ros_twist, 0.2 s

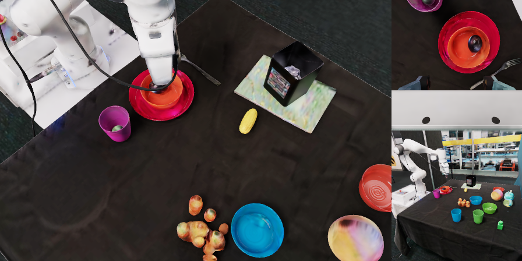R 371 30 206, 1 2 -100, -77 64 0, 79. Camera 749 -270 775, -31 34 -89, 74 67 0

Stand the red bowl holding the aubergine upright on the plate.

twist: {linear: {x: -0.001, y: -0.002, z: 0.001}, angular: {x: 0.00, y: 0.01, z: -0.01}}
gripper: {position: 0.080}
